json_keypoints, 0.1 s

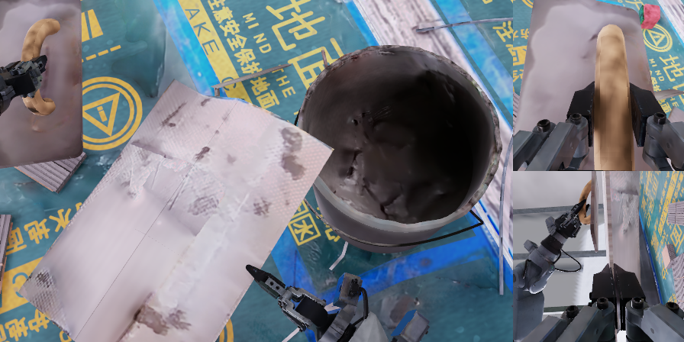R 287 82 311, 42 90 5, 2 5 -100, 3. L 503 447 391, 77 3 -64, 26 -93 26, 24. Camera 114 39 1176, 35 7 -94, 21 -98 0
{"right": {"points": [236.3, -26.9, 305.1, 286.9, 81.1, 322.6, 287.4, 82.2, 300.1]}, "left": {"points": [410.8, 443.0, 467.8, 508.5, 426.2, 396.7, 497.2, 467.2, 385.2]}}

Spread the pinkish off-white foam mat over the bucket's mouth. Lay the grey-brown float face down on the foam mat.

{"right": {"points": [251.9, -73.9, 329.1, 317.1, 26.1, 345.2, 317.6, 27.0, 325.2]}, "left": {"points": [411.0, 442.9, 467.9, 505.6, 437.4, 393.6, 500.5, 456.0, 388.4]}}
